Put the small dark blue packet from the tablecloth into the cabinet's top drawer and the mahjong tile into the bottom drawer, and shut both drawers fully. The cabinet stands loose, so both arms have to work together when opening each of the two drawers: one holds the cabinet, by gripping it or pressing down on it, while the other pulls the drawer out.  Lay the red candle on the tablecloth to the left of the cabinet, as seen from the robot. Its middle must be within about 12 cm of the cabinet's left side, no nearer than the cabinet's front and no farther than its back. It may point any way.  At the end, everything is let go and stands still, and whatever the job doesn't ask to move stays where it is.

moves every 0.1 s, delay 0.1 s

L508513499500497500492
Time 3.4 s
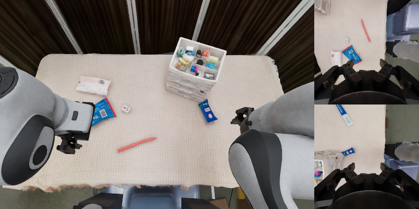C569 R567637273498600502491501400085e559554154 L444639279499600500493500400085e434554162

L516525499500494500492
L522534499500493500494
L514521501500496500500
L512518501500496500491
L516523500500494499491
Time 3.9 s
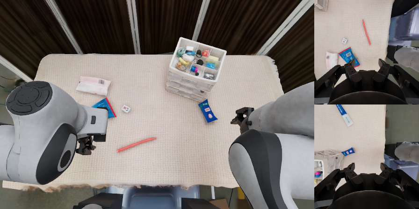C569 R567637273498600502491501400085e559554154 L451650278499600500503500400074e435552165

L522533499500493500494
L514522500501496500500
L512518501501496500492
L515522500500493499492
L521534499500493500491
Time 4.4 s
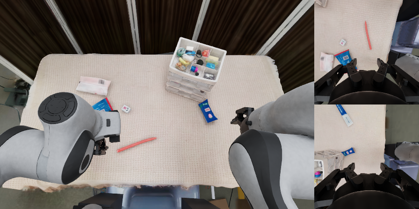C569 R567637273498600502491501400085e559554154 L459663277500600500514500401060e437550172

L515522500500496500500
L513518500500496500491
L515522500500494500491
L520531499500494500492
L515523500500496500500
